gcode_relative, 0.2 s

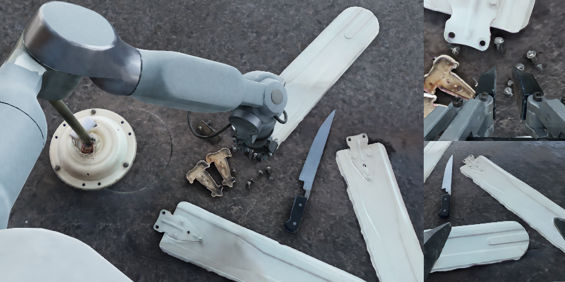R 289 -200 208, 79 15 -60, 16 -99 -3, 101. L 472 139 44, 0 -6 -100, 20 -98 6, 16. Camera 111 -15 1172, 28 21 -94, 60 -80 0

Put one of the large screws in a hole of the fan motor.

T2 G91 G1 X2.9 Y-2.2 Z-2.5 A1.1 B3.4 C1.1 S16.7
